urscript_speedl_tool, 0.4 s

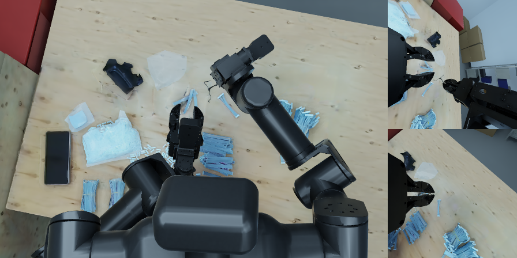R 81 1369 364, -6 99 11, 59 13 -80, 5. L -19 1311 259, 4 60 80, 99 9 -11, 36. Camera 1496, 0 99 16, 100 0 0

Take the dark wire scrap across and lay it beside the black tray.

speedl(in_tool([-0.078, -0.050, -0.053, 0.11, 0.04, 0.37]), a=5) # right
rq_move(255) # right
speedl(in_tool([0.006, 0.027, 0.067, 0.00, 0.00, 0.00]), a=5) # left
rq_move(169) # left
